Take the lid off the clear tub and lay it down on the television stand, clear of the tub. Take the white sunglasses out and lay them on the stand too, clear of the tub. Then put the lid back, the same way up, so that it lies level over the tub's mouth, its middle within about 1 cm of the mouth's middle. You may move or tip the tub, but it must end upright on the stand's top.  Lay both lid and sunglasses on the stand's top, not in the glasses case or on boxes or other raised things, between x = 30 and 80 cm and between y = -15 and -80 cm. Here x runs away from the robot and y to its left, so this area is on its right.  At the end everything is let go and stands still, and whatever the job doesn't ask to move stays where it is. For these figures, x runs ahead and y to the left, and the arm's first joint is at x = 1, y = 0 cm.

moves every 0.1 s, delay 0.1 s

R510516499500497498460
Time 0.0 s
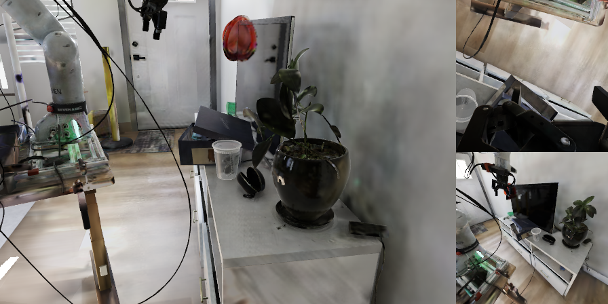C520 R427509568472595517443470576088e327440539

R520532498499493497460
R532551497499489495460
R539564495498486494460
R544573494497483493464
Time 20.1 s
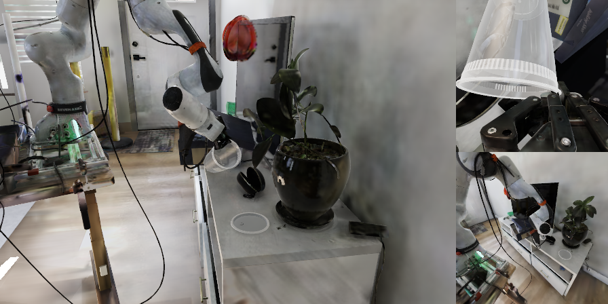C520 R499600541544559568502424565007e409467535

R521538470523525533492
R520537471523522529492
R519536472523520525492
R518534473524517521492
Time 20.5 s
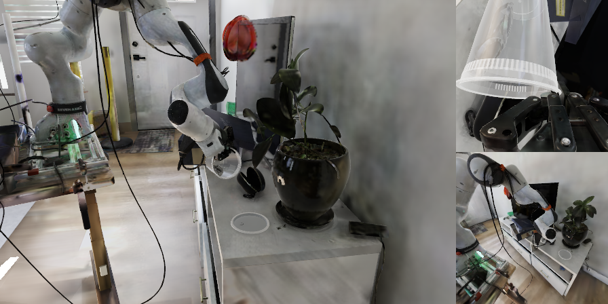C520 R504607534545557569535418545007e414475531

R518534474525514518492
R516530476524511515492
R514527477522508513492
R512523480521505511492
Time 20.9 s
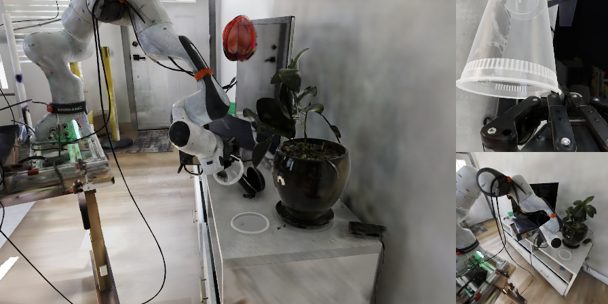C520 R507612528547547574549416522007e417486525

R511520482520504511492
R510518484520503511492
R509518485520502511492
R506517496519502510492
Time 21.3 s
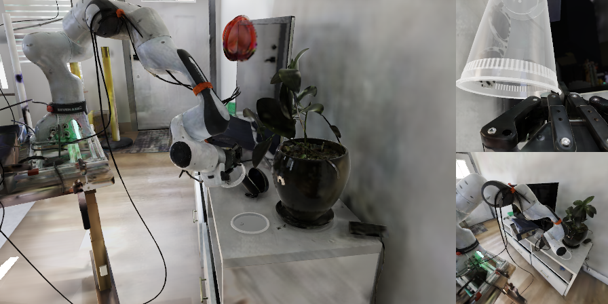C520 R509613524547537580553415507007e417496519

R504517507518502510492
R501516523515503509492
R500514536513503509492
R499511543511504508492
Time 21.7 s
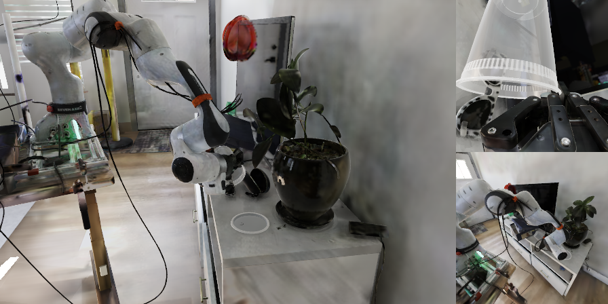C520 R510615527547528584555416497007e417503516

R497508546511505509492
R495509542509505509492
R494509537507505508492
R495507523504505507492
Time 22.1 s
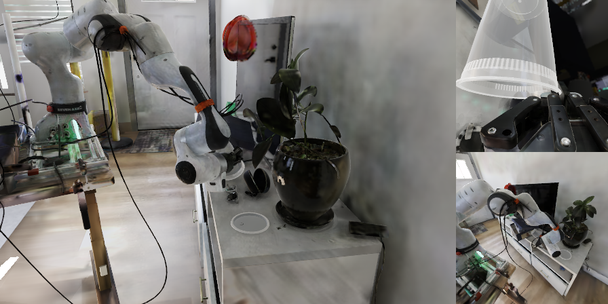C520 R509616540546521586556418489007e418503518

R497505511503504507492
R498504502502504507492
R499504498501504507492
R499505498501504507492
